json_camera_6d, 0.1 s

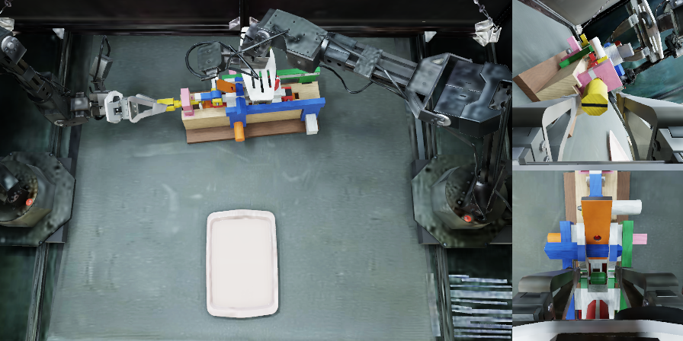R -9 -172 932, -17 27 95, -10 -96 26, 40. L -196 -137 963, 99 -10 4, 6 24 -97, 40. Camera 993, 1 -25 -97
{"right": {"position": [-0.009, -0.172, 0.932], "rotation": [-0.979, 0.053, -0.195, -0.103, -0.960, 0.259], "gripper": 0.040}, "left": {"position": [-0.196, -0.137, 0.963], "rotation": [-0.086, -0.965, -0.246, 0.061, 0.241, -0.968], "gripper": 0.040}}

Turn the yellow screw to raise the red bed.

{"right": {"position": [-0.009, -0.172, 0.932], "rotation": [-0.979, 0.053, -0.195, -0.103, -0.960, 0.259], "gripper": 0.000}, "left": {"position": [-0.197, -0.136, 0.964], "rotation": [-0.088, -0.967, -0.241, 0.062, 0.236, -0.970], "gripper": 0.000}}
